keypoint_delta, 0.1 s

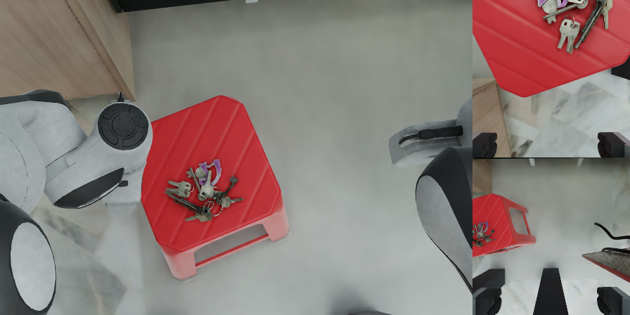R 287 715 158, 0 100 -1, 99 0 11, 78. L -216 1022 204, -22 98 1, 4 2 -100, 78. Camera 1157, 0 98 21, 100 0 0

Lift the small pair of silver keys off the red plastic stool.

L523563489513503501566508495
